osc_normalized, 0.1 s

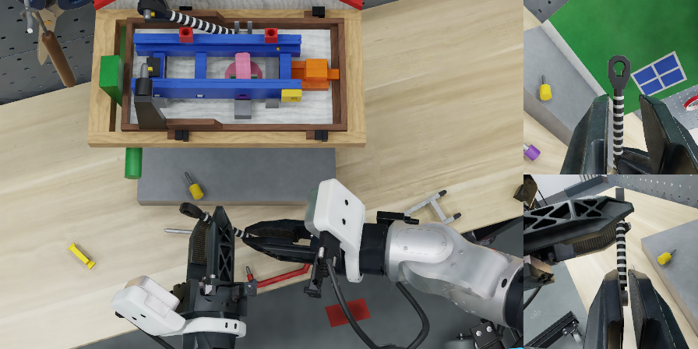R 239 35 95, 37 90 -23, 87 -42 -25, 6. L 260 73 117, 97 -24 -9, -6 -55 83, 21. Camera 116 59 791, 26 -6 -96, -24 -97 0

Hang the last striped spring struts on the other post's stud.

[0.000, 0.000, 0.000, 0.000, 0.000, 0.000, 1.00, 0.010, -0.003, -0.001, 0.000, 0.000, 0.000, 0.50]
